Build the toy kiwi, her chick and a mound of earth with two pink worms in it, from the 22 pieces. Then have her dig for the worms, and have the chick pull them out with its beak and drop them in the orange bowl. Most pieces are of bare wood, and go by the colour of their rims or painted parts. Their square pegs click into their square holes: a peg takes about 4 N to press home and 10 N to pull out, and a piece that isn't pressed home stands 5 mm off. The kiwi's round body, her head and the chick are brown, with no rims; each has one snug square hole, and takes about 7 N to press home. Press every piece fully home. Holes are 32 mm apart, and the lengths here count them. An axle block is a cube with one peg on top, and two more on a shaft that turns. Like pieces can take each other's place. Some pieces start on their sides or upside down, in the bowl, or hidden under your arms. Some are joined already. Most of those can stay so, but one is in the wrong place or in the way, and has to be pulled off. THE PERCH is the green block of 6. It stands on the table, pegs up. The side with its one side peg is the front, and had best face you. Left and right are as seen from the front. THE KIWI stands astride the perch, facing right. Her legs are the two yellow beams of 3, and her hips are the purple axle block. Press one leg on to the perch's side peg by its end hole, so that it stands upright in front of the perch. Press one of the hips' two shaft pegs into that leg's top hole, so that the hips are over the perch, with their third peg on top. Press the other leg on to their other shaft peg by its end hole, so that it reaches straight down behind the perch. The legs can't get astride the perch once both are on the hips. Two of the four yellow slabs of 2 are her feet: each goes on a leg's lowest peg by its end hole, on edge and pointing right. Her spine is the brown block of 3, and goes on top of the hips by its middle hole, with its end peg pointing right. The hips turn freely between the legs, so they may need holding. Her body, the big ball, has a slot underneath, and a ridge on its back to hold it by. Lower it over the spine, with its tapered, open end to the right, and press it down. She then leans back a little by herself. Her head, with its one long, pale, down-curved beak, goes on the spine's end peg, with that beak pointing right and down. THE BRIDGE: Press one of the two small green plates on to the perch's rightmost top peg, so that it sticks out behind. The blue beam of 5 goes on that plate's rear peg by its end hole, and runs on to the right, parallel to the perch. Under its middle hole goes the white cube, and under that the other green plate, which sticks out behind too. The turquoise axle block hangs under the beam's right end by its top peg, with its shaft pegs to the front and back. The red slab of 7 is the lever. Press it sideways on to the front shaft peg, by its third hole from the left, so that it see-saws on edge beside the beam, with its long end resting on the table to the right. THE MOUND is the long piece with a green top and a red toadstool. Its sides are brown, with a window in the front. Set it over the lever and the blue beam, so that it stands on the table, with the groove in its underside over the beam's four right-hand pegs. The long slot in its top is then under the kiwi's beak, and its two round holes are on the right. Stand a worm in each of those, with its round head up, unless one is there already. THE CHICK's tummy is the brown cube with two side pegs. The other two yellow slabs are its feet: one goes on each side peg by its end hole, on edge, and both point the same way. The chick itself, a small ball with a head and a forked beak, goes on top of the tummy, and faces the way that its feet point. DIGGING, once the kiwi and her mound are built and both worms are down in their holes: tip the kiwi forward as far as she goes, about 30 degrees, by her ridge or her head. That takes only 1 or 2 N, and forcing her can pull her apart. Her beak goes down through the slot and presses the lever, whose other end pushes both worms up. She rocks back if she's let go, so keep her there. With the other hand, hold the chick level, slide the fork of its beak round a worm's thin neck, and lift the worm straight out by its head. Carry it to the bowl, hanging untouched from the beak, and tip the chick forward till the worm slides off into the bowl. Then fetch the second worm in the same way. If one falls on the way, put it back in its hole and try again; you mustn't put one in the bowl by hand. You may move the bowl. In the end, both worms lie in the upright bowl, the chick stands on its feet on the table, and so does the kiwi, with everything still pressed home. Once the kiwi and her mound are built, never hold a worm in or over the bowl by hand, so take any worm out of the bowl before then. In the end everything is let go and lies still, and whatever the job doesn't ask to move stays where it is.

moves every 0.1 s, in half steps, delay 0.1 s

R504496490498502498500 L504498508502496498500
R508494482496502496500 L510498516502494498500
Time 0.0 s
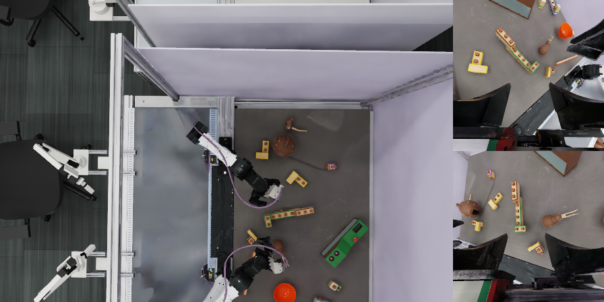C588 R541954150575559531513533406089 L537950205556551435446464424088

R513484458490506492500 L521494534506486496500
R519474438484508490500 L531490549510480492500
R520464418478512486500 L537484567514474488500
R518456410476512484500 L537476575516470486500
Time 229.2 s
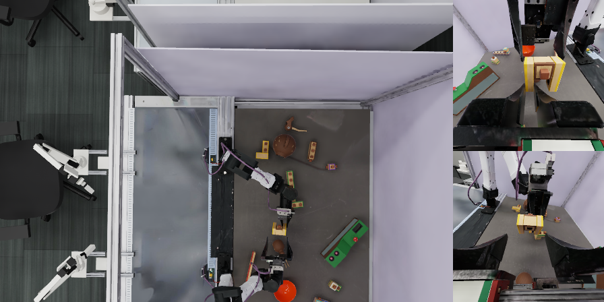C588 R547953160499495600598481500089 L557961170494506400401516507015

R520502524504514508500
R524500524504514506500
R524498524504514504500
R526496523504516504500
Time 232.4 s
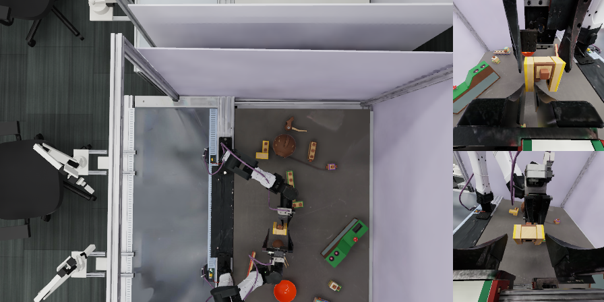C588 R549952169504494600598483495089 L558961171495506400401515506015

R504502500
hold
hold
R502500500500502502460
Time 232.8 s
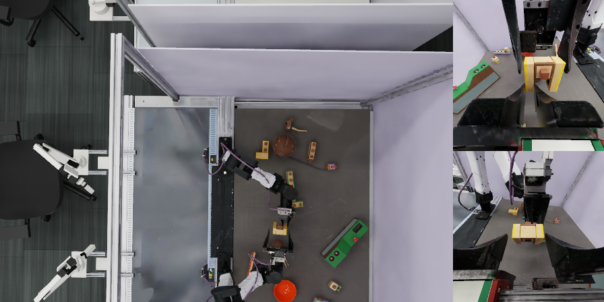C588 R549953169504494600598483495089 L558961171495506400401515506015

R502500500500502502460
R502502500500502502460
R498502500500498502460
R498502500500498502460
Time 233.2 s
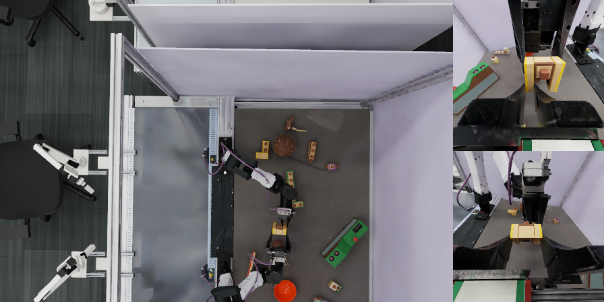C588 R550952169505493600598483494063 L558961171494506400401515507015

R498502500500498502460
hold
hold
hold
hold
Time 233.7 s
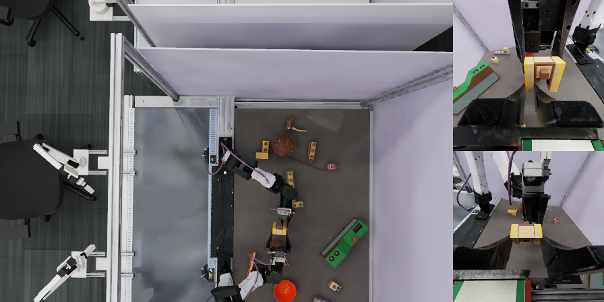C588 R550952169505493600598483494063 L558961171494506400401515507015

hold
hold
hold
L500500500500500500540
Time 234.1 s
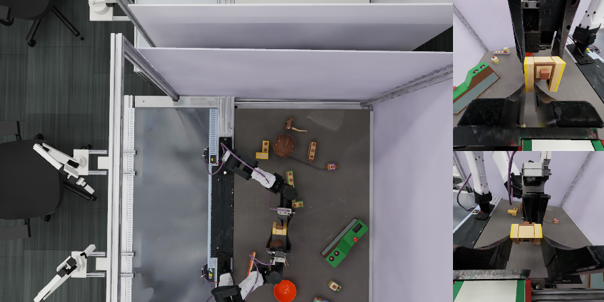C588 R550952169505493600598483494063 L558961171494506400401515506015

L502500500500500500540
L502500500500500500540
L500502500500500502520
L498506502502502504516
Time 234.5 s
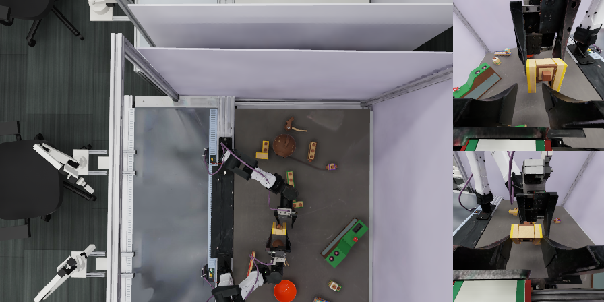C588 R549953169504494600599485495063 L558960171495505400402517506061

L496508502502502504509
R502490492500504498490 L496508502
R502482486 L496512502502500506500
R499460466500510498490 L496512502502500506500
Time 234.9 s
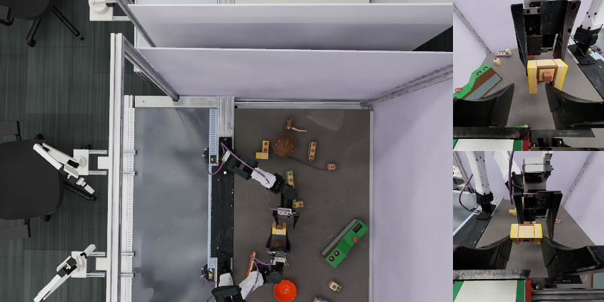C588 R549953169504494600599485495063 L559960170495505400402518506071

R495436448502512496490 L496512502502500506500
R497440452502512496490 L494512502504502506500
R489442448500510498490 L494514504504502506500
R483450450500510504490 L494514504504502506500
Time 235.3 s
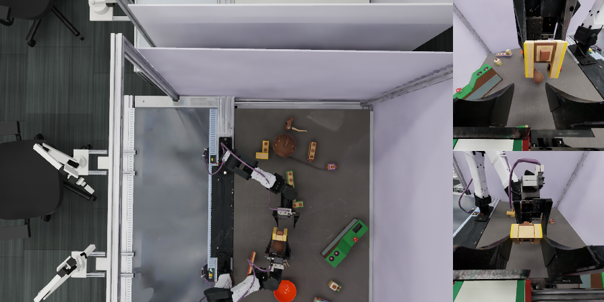C588 R549945163509492599598481490063 L559960170495504400402518506071

R479448440498512508490 L494514502504500506500
R469438437500516504490 L496514502504500506500
R459440439500514506490 L496514504504500506500
R457448445500514508490 L494514504504502506500
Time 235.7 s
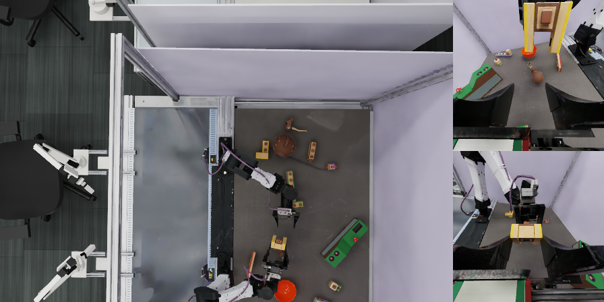C588 R546936155516492598596480483063 L559960170495504400402518506071

R459450447500516512490 L494514504504502506500
R463448449500516514490 L494514506504502506500
R475464464500512514490 L496514506504500506500
R501458470500512512490 L496514518504500506500
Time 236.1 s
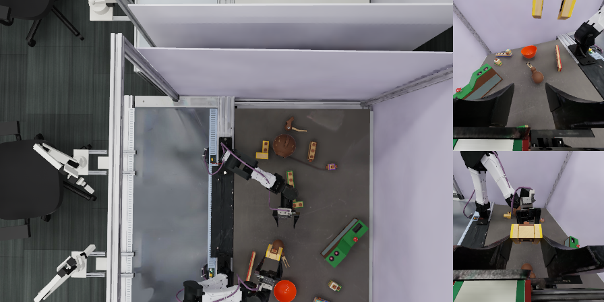C588 R539926146524492597594478475063 L559960170495504400402518506071

R526454476502512514490 L499512530504500506500
R556448477502516514490 L501514536504500508500
R574450479504516512490 L501514540506500510500
R586458480504516510490 L497514540506500512500
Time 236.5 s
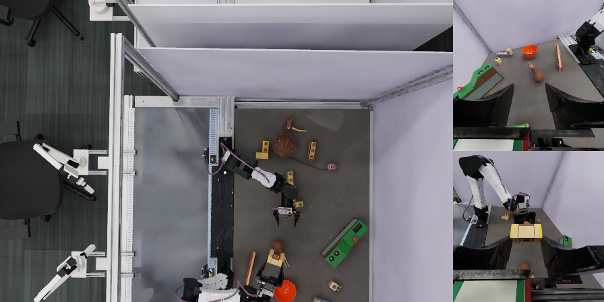C588 R542916143527493596594479472063 L560960172496505400402518505071

R570480483504516508490 L491512530506502510500
R574480483504518506490 L492512516508502514500
R576474483502518502490 L498516504510500518500
R594462482502520498490 L506516496512496520500
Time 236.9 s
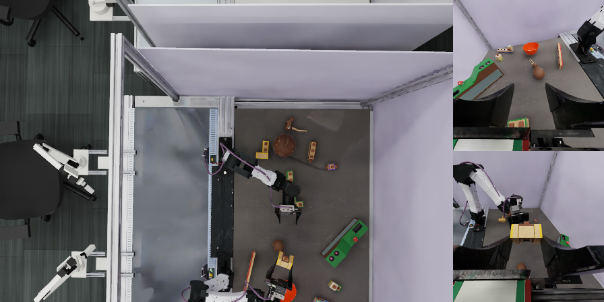C588 R552911142531493595594484468063 L561961175498507400401513503071

R578474485502518500490 L508512496510496516500
R580484482502518500490 L514524482514492520500
R582484482500518500490 L513538466520490526500
R596474482500518498490 L517546452525488532500
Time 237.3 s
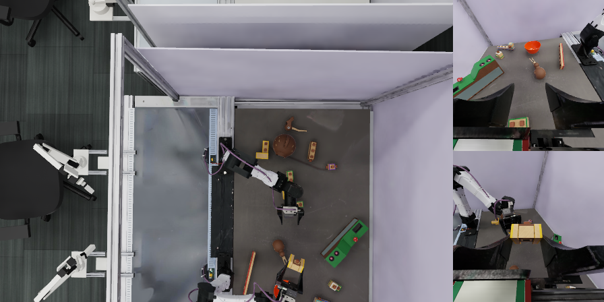C588 R564907140536493593592485464063 L564960172501511401400509500071

R578484485500516498490 L511546464523490528500
R576492485500516500490 L509556470525488530500
R580494486500516500490 L507560470527486531500
R594486484500516498490 L509560458529484531500
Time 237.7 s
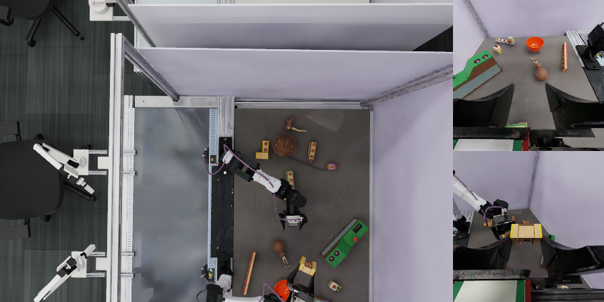C588 R574905138540493591590485459063 L567963166504518402400502496071

R576492487500516498490 L501552466525488528500
R574510483498516498490 L499558466531486529500
R574520477498518498490 L497566462535482531500
R566514479498516494490 L499560466533484527500
